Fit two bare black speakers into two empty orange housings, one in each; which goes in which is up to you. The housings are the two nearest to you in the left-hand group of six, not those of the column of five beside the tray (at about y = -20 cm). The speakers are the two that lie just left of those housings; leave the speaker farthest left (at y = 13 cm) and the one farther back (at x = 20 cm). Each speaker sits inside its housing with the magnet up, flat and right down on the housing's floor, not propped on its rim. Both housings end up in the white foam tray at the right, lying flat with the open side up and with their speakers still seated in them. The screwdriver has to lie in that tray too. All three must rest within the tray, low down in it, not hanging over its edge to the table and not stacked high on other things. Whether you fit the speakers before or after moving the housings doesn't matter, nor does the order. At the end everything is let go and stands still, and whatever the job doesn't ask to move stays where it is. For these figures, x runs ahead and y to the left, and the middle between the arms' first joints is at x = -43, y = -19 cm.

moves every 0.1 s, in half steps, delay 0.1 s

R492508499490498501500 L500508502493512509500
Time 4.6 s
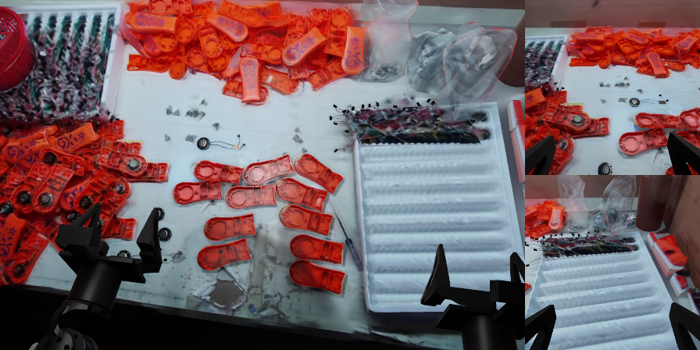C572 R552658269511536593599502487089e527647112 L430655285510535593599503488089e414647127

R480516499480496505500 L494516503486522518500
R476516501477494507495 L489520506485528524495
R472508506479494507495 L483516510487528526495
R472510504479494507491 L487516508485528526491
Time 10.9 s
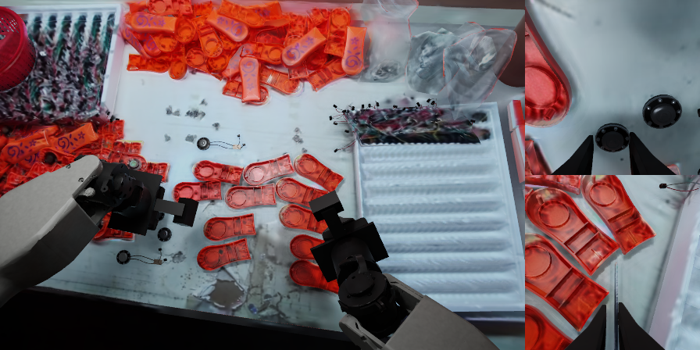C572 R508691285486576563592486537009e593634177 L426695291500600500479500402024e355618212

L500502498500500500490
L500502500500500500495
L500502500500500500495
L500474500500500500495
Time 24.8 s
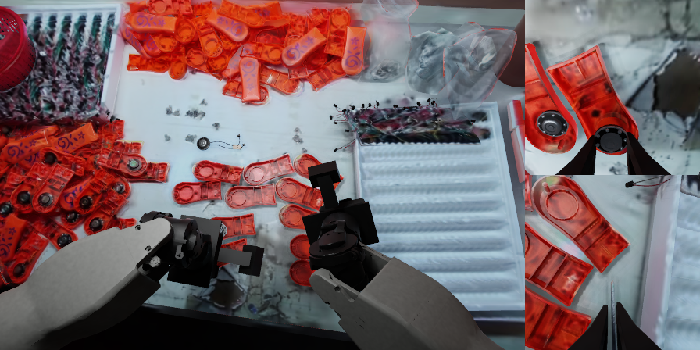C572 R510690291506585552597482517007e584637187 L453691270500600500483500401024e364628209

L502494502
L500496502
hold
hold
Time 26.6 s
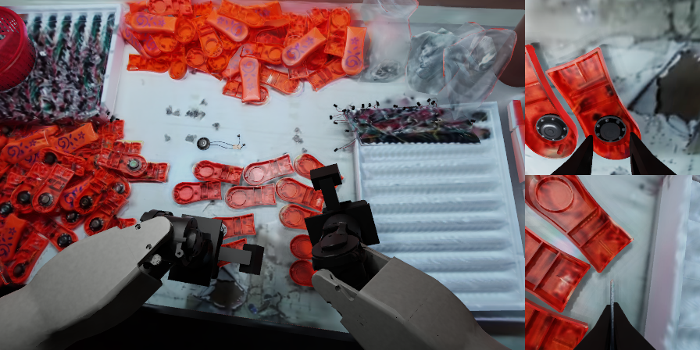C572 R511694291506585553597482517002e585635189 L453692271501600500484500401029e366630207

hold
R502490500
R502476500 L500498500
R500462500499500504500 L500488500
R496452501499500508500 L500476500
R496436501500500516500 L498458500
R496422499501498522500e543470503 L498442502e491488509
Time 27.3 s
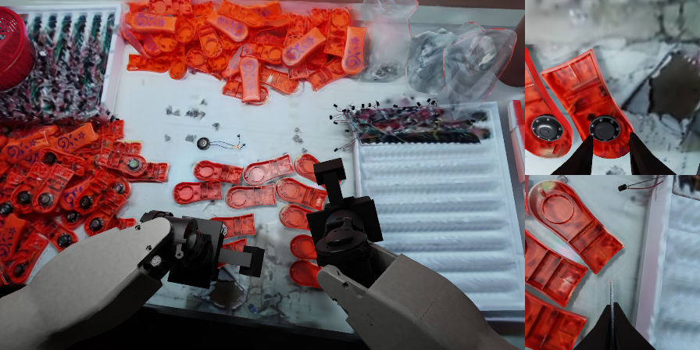C572 R511688292503585552598487516002e587634189 L454691269500600498483498401029e365629207

R500446500500498514500e537470509 L471442510501500496514e471480494
R506476503 L447454515501502490514
R504494503 L431470509499502492509
R494498497 L425486498497502492500
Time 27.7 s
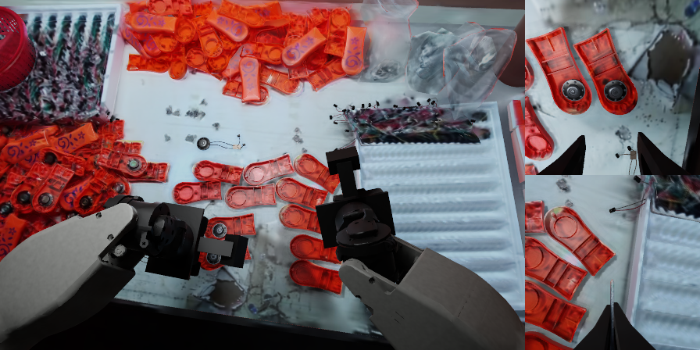C572 R513680292497586552598494517002e592630190 L448678273505600500482500402041e360625206

R493500495e514482516 L429486495497502490500
R494498497e517478520 L429484497496502488500
R499492504 L424482502497502490500
R510486513 L424484504497502490500
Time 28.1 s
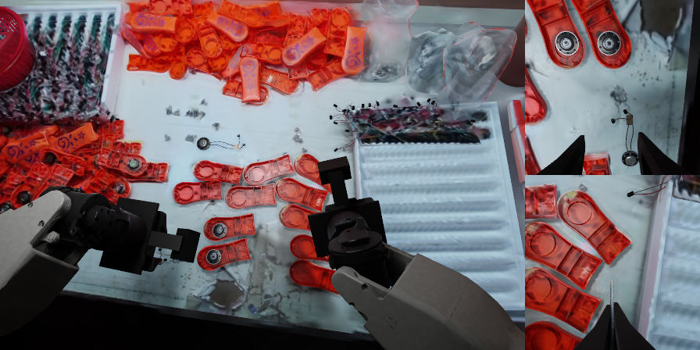C572 R510681290495586550598495518002e593629191 L435675274513599497481500402042e350619200

L430486501497502490500
R495506493e514480516 L453494498
R495506495e516478518 L459498497498500496500
R502496504 L468494500499502494500e474470489
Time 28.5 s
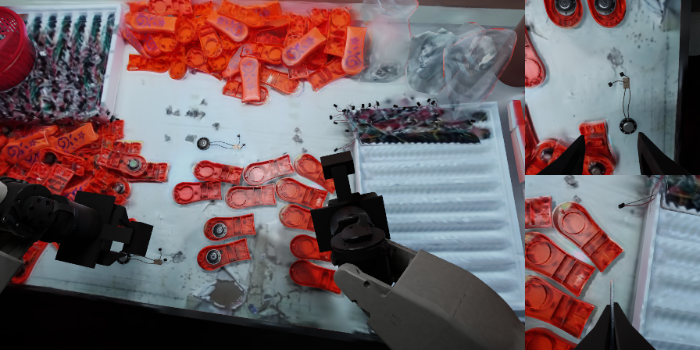C572 R510682289495587549598495519002e594627193 L423671275520598495479500402042e342611194

R506488513 L466494498497500494500e474468489
R500500500 L464492503
R497506494 L472494506500500498500
R499506494e512482513 L482496500
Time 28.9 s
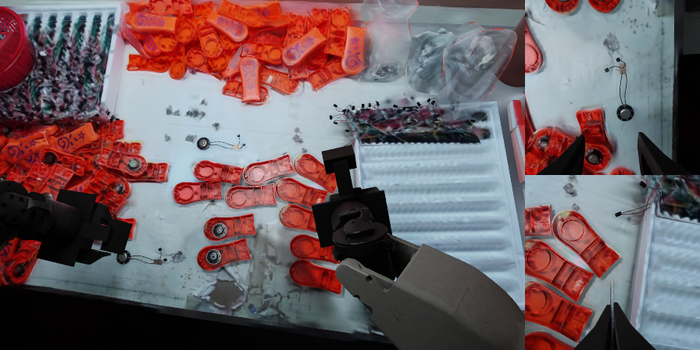C572 R511679292496585552598494517002e595626194 L417669275522597494479499402042e339607193

R499504496e514480514 L484498500499500496500
R502496504 L484498500
R503492508 L482498502
L484496502500500498500
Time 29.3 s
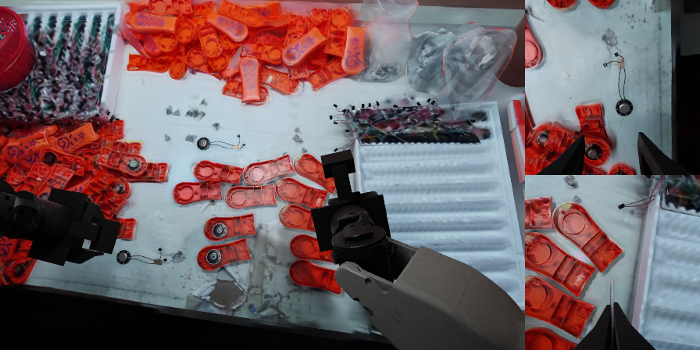C572 R511680291495586551598495518002e597624196 L415669275524597494478499402042e337605192

R498506496 L492498499
R499504496 L496500499
Re507490505
hold
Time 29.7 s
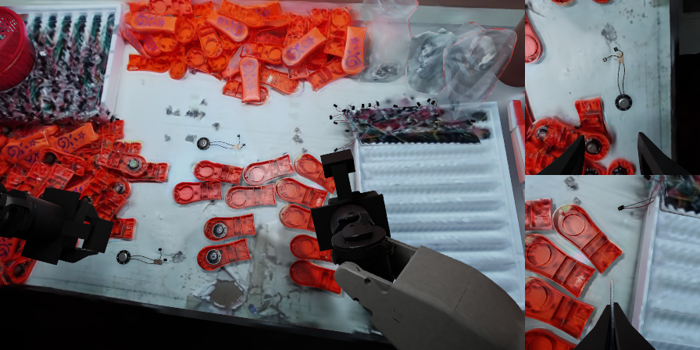C572 R511680291496586551598495518002e597623196 L413668275525597493478499402042e336604191

hold
hold
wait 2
R516496498507502505500
R536490495513504510500
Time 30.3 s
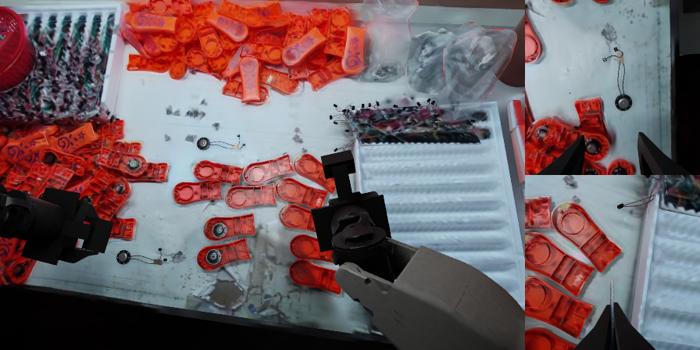C572 R511680291495585552598495517002e598622196 L413668275525597494478499402042e336604191

R565494488515508508500
R584504481513510504500
R557506485506506501500
R543514488502504500500e516498466
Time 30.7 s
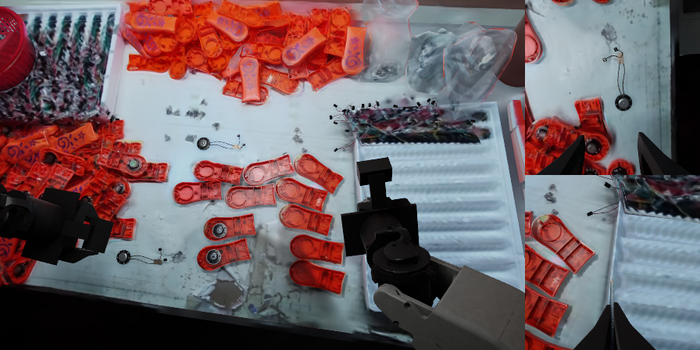C572 R522678290493580560599499512002e606618188 L413668275525597494478499402042e336604191

R535520491502504502500e508504467
R525534493
R512554486
R505546493
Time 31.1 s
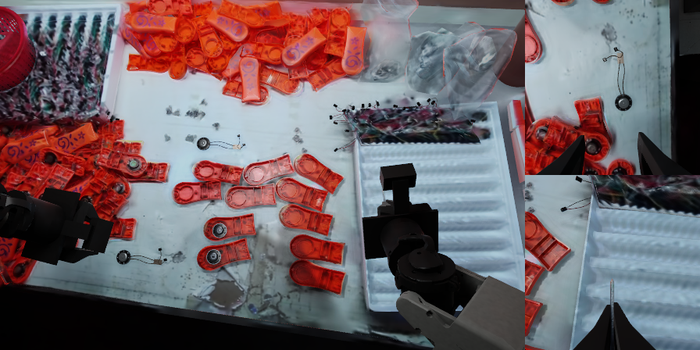C572 R528681289494578562599500510002e609618183 L413668275525597494478499402042e336604191

R500528498
R494516499
R490514497e487516494
R494510499500500500516e489514493
